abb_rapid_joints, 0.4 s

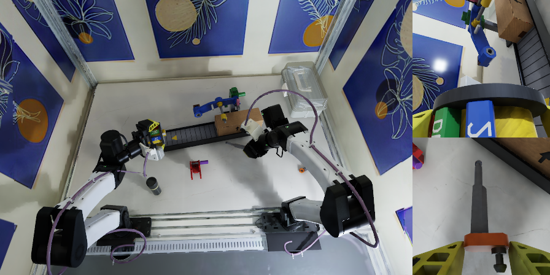R joints 17 69 50 -46 -17 -27, 253 -179 141, 30 40 -87, 74 -67 -5, 35. L joints -6 59 20 22 40 81, 295 162 192, 65 -72 -22, -41 -9 -91, 83. Camera -196 -23 941, 53 1 -85, -3 -100 -3
T_ROB_R: MoveAbsJ [16.8,68.7,50.5,-45.8,-17.4,-26.8], vmax, fine, tool0;
T_ROB_R: g_MoveTo 35.2;
T_ROB_L: MoveAbsJ [-6.4,59.0,20.5,22.0,39.9,80.6], vmax, fine, tool0;
T_ROB_L: g_MoveTo 83.3;

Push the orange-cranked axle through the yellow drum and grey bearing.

T_ROB_R: MoveAbsJ [20.5,75.2,57.9,-40.3,-31.3,-41.6], vmax, fine, tool0;
T_ROB_R: g_MoveTo 23.7;
T_ROB_L: MoveAbsJ [-6.4,59.0,20.6,22.0,39.9,80.6], vmax, fine, tool0;
T_ROB_L: g_MoveTo 72.5;
